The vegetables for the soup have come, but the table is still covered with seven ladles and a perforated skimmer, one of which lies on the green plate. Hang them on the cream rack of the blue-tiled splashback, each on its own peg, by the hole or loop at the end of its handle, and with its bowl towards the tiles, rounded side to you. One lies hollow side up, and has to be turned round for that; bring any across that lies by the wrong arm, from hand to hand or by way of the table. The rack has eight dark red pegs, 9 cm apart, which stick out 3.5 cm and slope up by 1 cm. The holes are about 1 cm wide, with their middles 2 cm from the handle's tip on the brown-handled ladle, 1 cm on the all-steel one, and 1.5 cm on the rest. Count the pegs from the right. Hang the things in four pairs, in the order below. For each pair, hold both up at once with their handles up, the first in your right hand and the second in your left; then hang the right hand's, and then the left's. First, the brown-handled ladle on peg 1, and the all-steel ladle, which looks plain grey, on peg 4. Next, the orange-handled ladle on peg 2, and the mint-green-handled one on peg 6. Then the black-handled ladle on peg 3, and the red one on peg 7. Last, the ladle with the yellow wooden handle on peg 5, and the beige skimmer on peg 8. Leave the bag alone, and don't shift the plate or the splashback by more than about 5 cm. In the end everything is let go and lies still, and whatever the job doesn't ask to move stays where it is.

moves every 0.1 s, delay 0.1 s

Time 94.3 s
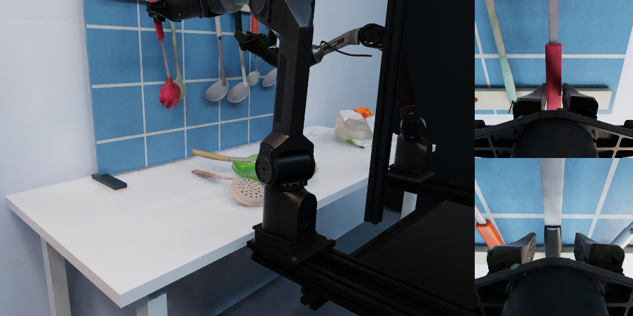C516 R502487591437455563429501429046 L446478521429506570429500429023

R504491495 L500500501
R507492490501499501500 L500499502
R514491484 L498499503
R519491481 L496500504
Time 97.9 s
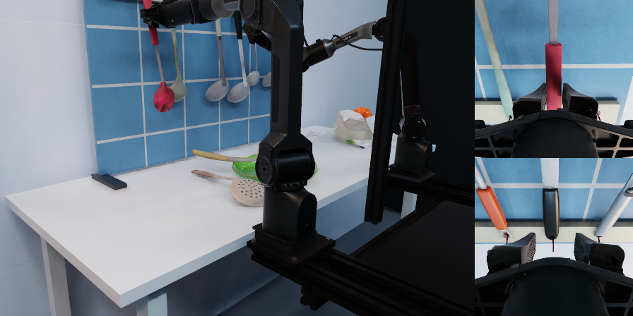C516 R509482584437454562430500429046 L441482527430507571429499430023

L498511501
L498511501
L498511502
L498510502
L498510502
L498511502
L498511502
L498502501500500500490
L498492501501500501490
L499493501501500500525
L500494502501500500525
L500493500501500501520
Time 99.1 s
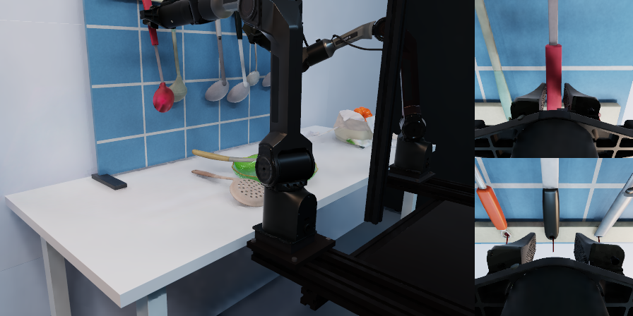C516 R509482584437454562430500429046 L440485528430510571428499430035

L503479496504500503500
L506466494506500505500
L506464493506500505500
L506466494506500505500
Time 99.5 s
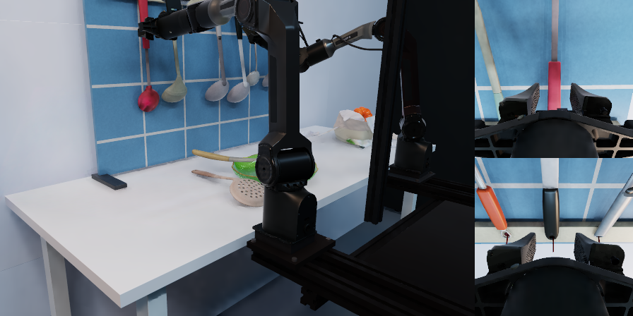C516 R509482584437454562430500429046 L439490529430514570429499429046

L509469492505501504500
L511479491503501503500
L516491487501500501500
L520500484499500499500
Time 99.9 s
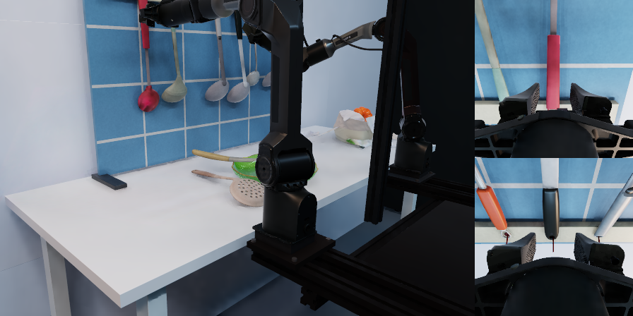C516 R509482584437454562430500429046 L441481526430507571429500430046

L522518484494499495500
L522531486491498492500
L515529491492498493500
L513535495491498492500
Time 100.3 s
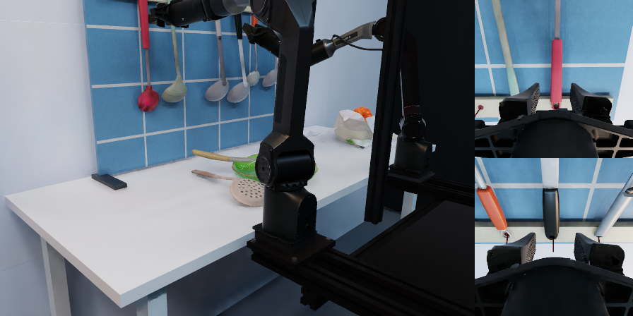C516 R509482584437454562430500429046 L448484521429513570430499429046

L512540497489498492500
L514546498487498490500
L514550498485499489500
L514551498485499489500
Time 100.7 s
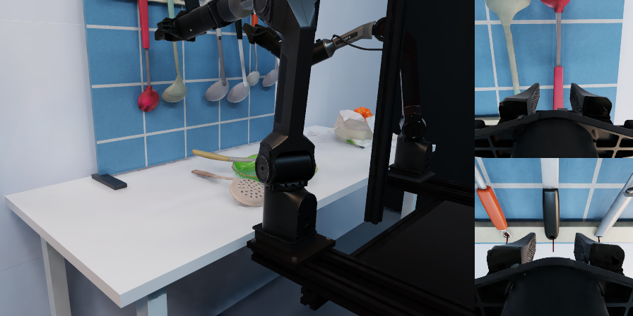C516 R509482584437454562430500429046 L452495520429527565432497427046

L514551498485499489500
L514552498484499489500
L514555499483500489500
L513553499484500489500
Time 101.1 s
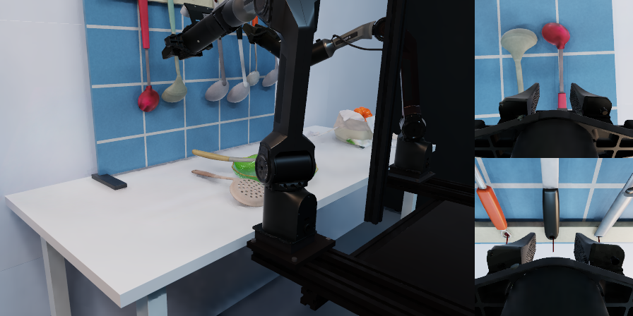C516 R509482584437454562430500429046 L457507518432543559432495426046

L513554499483501489500
L514554499483501488500
L513549499484501489500
L514549499484501488500
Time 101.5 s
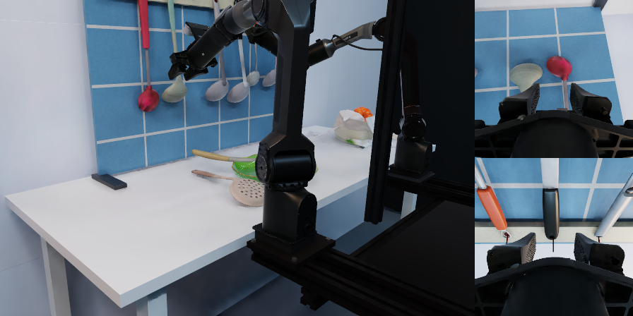C516 R509482584437454562430500429046 L461521518438560551431491428046

L515549499484501488500
L513542500486501489500
L513542500486502488500
L514544499485502487500
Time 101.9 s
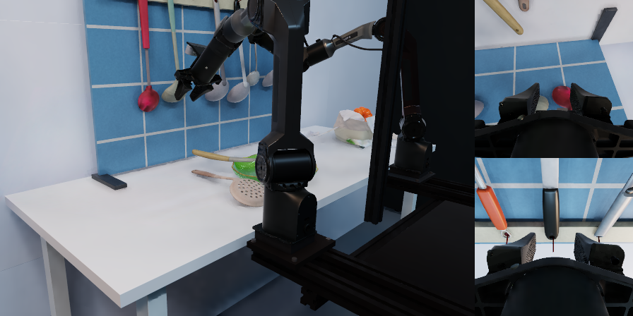C516 R509482584437454562430500429046 L465535516447574540430488430046

L512538500487502489500
L512541498487502488500
L512543498486502487500
L510536499488502488500
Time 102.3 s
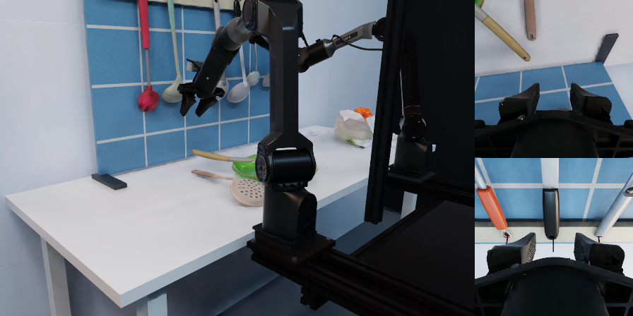C516 R509482584437454562430500429046 L469546516457585530427487433046

L512538498488502487500
L512541497487502485500
L510535498489502487500
L511537497489502486500
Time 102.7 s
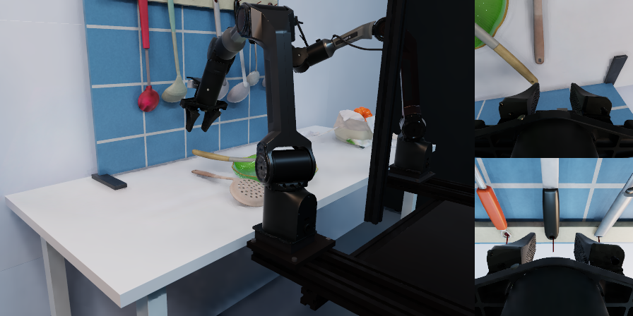C516 R509482584437454562430500429046 L473557515471594519424489436046

L511535497490502487500
L511534497491502487500
L510531498492502488500
L508526498493502489500
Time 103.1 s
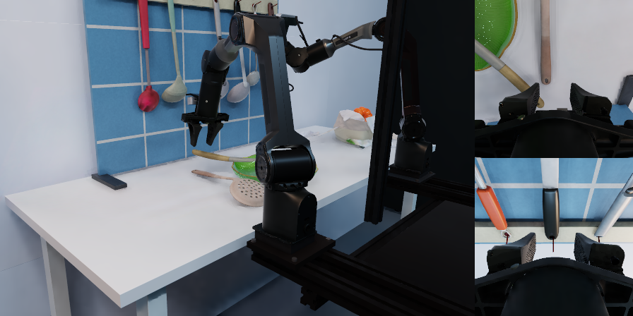C516 R509482584437454562430500429046 L476567515484598509421493439046

L507522498494501491500
L506518498495501492500
L505516498496500493500
L504514498497500494500
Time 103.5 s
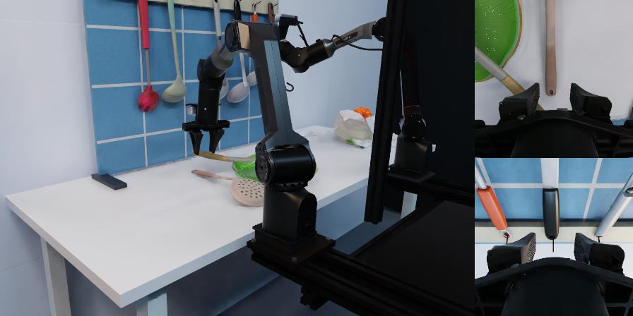C516 R509482584437454562430500429046 L478572515492600505420497440046

L503513498497500495500
L503514499497501495500
L504514499497501494500
L503511498497501495500
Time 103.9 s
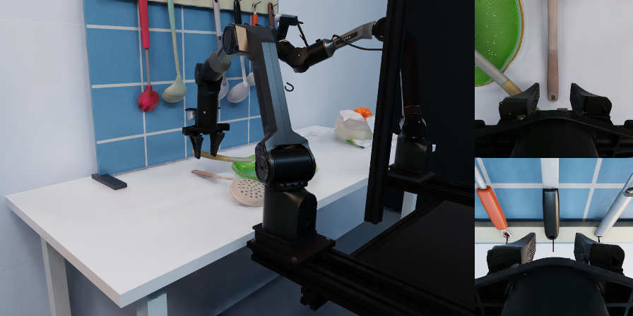C516 R509482584437454562430500429046 L479575515497600503420499441046

L502509498498500497500
L501506498
L501506499
L501506499
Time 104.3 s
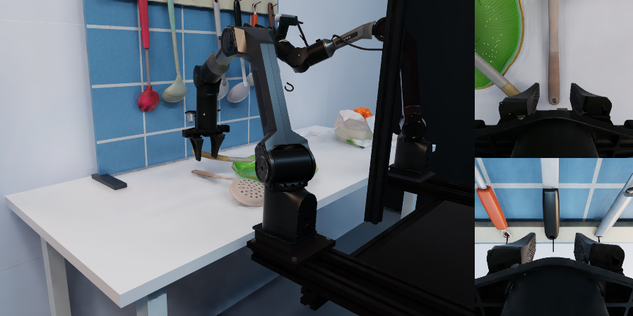C516 R509482584437454562430500429046 L479576514499600502419500441046

L501506499
L501505499
L500504499
L500502500
hold
